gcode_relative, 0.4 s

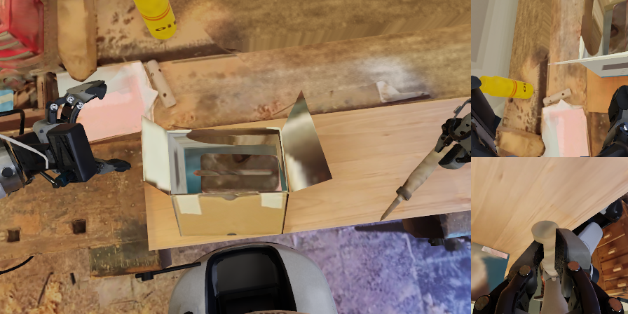R 327 -389 140, -6 15 -99, -82 -58 -4, 12. L 423 170 261, 35 -84 -41, -81 -5 -59, 119. Camera 235 13 801, 20 -3 -98, -14 -99 0

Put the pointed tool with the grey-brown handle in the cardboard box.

T1 G91 G1 X7.0 Y72.7 Z69.2 A0.4 B-5.5 C20.0 S0.0
T2 G91 G1 X0.0 Y0.0 Z0.0 A0.0 B0.0 C0.0 S119.8
